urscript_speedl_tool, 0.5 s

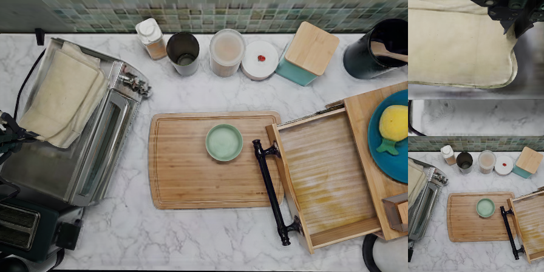R -406 667 24, 5 99 16, -37 17 -91, 8. Camera 946, -2 100 4, 100 2 0

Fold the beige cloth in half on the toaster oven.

speedl(in_tool([0.005, -0.076, -0.045, 0.05, -0.01, -0.01]), a=5)
rq_move(255)
